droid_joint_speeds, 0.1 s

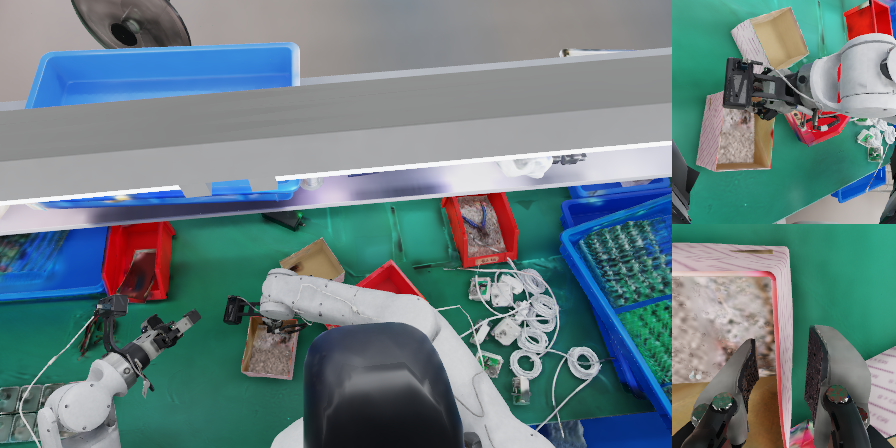R joints -2 -109 -26 -47 4 -10 56, 394 182 76, 3 22 -97, 98 -20 -2, 29. L joints 112 -50 -141 -131 -13 14 -69, 344 333 363, 70 -53 -48, -9 -73 67, 120. Camera 69 24 1305, 43 -3 -90, -10 -100 -1

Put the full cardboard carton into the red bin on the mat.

[-0.21, 0.02, 0.21, 0.11, -0.25, -0.05, 0.04, 0.82, 0.00, 0.00, 0.00, 0.00, 0.00, 0.00, 0.00, 0.00]
